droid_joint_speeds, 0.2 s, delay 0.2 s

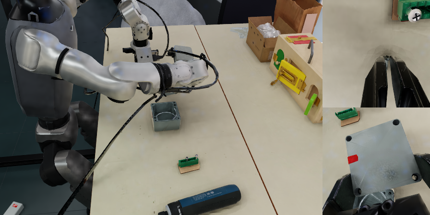R joints -79 -34 68 44 35 -2 79, 308 -11 76, -24 66 -71, 95 33 -2, 75. L joints -96 67 -107 -23 -50 61 -32, 222 188 15, -4 9 -100, -99 -16 2, 6. Camera 224 -698 580, 6 76 -65, 100 -8 1

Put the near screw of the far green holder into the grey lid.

[0.00, 0.00, 0.00, 0.00, 0.00, 0.00, 0.00, 0.25, 0.00, 0.00, 0.00, 0.00, 0.00, 0.00, 0.00, 0.77]
